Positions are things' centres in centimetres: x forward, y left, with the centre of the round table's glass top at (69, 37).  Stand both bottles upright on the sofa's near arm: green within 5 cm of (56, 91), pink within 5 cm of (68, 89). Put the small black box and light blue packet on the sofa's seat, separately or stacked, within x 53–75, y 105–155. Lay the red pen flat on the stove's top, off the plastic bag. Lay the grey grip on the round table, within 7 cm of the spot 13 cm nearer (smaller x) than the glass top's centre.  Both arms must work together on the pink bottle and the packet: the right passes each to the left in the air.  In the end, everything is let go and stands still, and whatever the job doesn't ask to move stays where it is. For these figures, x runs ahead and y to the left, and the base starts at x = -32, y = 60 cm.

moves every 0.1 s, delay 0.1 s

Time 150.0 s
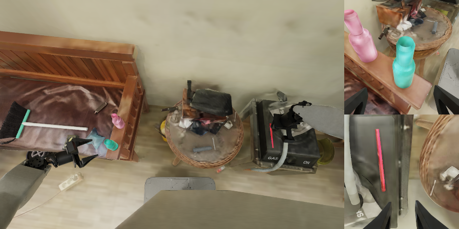C569 R634716314501600500401501512029e659586239 L406699284577548542547500412079e376603181 E500568

L491492489
L497500494
L501503497
L501503499
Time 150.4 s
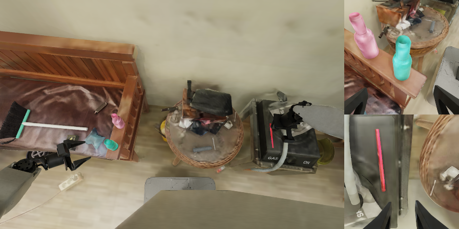C569 R634716314501600500401501512029e659586239 L403697282577549541547500412079e373598179 E500568

L501502499
L501502499
L501502499
L501502500
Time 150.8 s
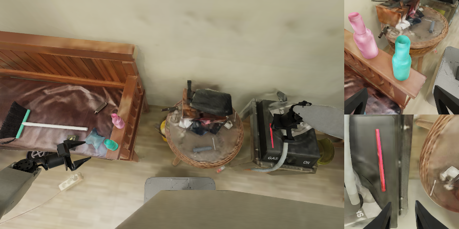C569 R634716314501600500401501512029e659586239 L403697282577549541547500412079e373598179 E500568

hold
hold
hold
hold
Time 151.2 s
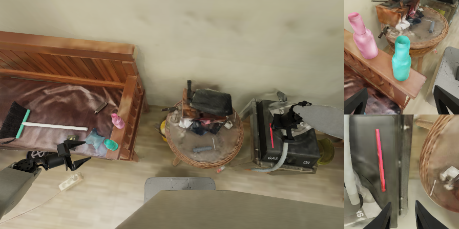C569 R634716314501600500401501512029e659586239 L403697282577549541547500412079e373598179 E500568

hold
hold
hold
hold
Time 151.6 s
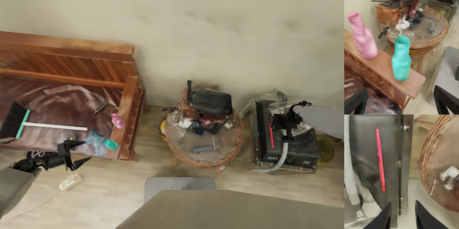C569 R634716314501600500401501512029e659586239 L403697282577549541547500411079e373598179 E500568

hold
hold
hold
R500502500
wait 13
L500502499
done
